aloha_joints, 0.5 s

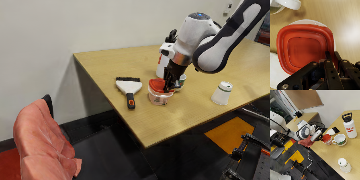R joints -19 29 4 -129 -32 169 -42, 564 -121 104, 19 -11 -98, -80 56 -22, 10. Camera 261 540 534, 49 -68 -54, -75 -64 12
[-0.338, 0.508, 0.073, -2.246, -0.562, 2.951, -0.731, 0.12]

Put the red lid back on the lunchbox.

[-0.314, 0.535, 0.049, -2.228, -0.576, 2.952, -0.704, 0.00]
